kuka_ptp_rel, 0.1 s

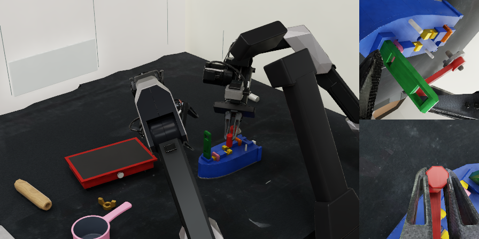R joints 39 112 -117 70 29 -88, 291 -34 127, -37 61 -70, 84 54 3, 16. L joints -32 113 -119 52 -25 -61, 382 16 119, -5 -72 -70, 49 -63 61, 93. Camera -491 881 843, 64 -60 -49, -68 -73 0

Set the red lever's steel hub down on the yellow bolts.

R: PTP_REL {A1 0.10, A2 1.05, A3 -1.29, A4 0.87, A5 0.29, A6 -0.47}
R: GRIP(0.0)
L: GRIP(94.0)
